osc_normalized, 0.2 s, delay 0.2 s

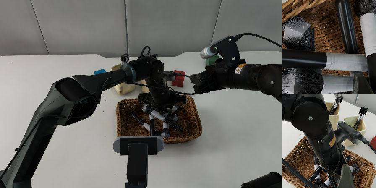R 260 -177 342, 67 45 -59, 56 -83 0, 50. L 323 -104 103, 1 -28 -96, -34 -90 26, 26. Camera -240 -1 834, 66 -2 -75, -3 -100 0

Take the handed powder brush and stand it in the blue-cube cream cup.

[0.000, 0.000, 0.000, 0.000, 0.000, 0.000, 0.01, 0.003, -0.001, 0.004, 0.001, -0.001, -0.006, 1.00]
